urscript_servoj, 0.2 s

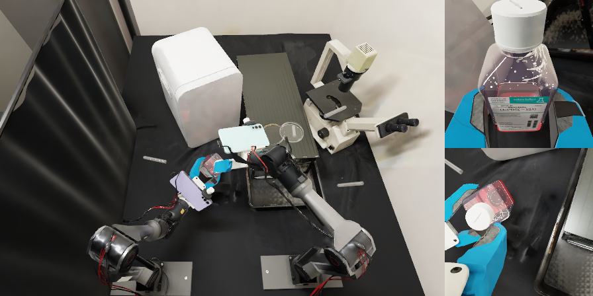R joints 36 82 -82 4 61 159, 320 -14 234, 42 36 -84, 24 -93 -28, 61. L joints -28 87 -13 1 -51 170, 370 46 112, 80 -51 -31, -59 -60 -54, 82. Camera -93 9 1052, 51 -1 -86, -4 -100 -1
servoj([0.6269, 1.4244, -1.4380, 0.0702, 1.0721, 2.7836]) # right
rq_move(146) # right
servoj([-0.4921, 1.5249, -0.2312, 0.0254, -0.8851, 2.9733]) # left
rq_move(108) # left

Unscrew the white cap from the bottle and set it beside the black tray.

servoj([-0.5039, 1.5231, -0.2356, 0.0072, -0.8828, 2.9846]) # left
rq_move(183) # left
